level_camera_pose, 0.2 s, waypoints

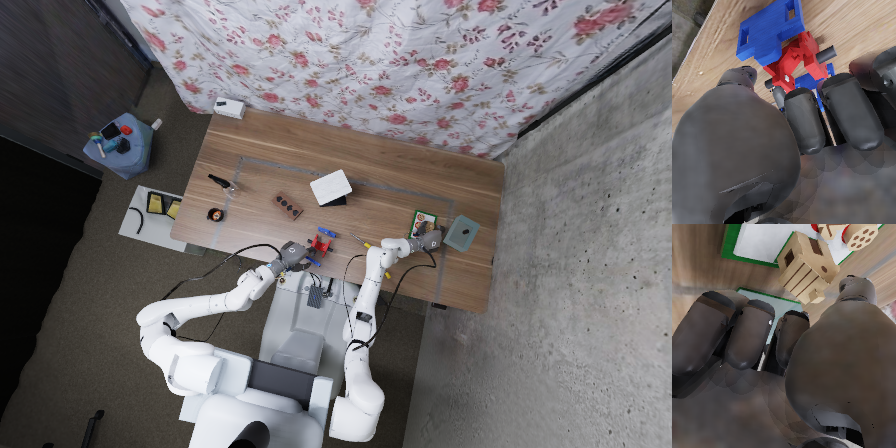R 419 1234 243, 22 77 60, -94 0 34, 46, tips -31 -142 236, -28 -198 235, 0 -139 141, 17 -145 132, 34 -150 121. L -104 1189 90, 28 95 -12, 31 3 95, 25, tips -40 151 233, -40 186 233, -8 139 139, 10 147 132, 30 150 125. Camera 1305, 0 98 20, 100 0 0
R605808311522577560406500534046t500500500i500500500m500500500r500500500l500500500 L474797273528595488531503595025t500500500i500500500m500500500r500500500l500500500

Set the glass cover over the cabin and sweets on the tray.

R605802311522577560406500534049
